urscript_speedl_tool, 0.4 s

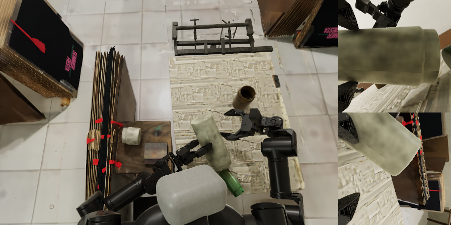R 240 1127 396, -80 55 26, 31 0 95, 92. L 180 1134 316, 84 2 54, -30 85 44, 92. Camera 1258, 0 93 37, 100 0 0

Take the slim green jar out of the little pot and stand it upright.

speedl(in_tool([0.031, 0.038, 0.035, 0.00, 0.00, 0.00]), a=5) # right
rq_move(0) # right
speedl(in_tool([-0.055, 0.026, -0.001, 0.00, 0.01, -0.25]), a=5) # left
rq_move(110) # left
